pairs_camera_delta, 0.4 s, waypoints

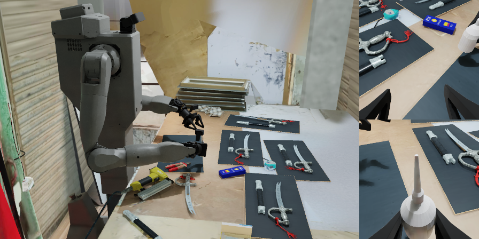R 122 159 1922, 35 5 94, 92 14 -35, 35. L 115 47 2109, 62 63 -47, -72 23 -65, 63. Camera 914, 0 -94 -34

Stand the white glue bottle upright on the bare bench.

R: position x=-3 y=-42 z=+74 rotation rx=-0.4 ry=-13.8 rz=-5.3 grip=-35 | L: position x=+5 y=+22 z=-21 rotation rx=+2.4 ry=+24.6 rz=+9.9 grip=+1
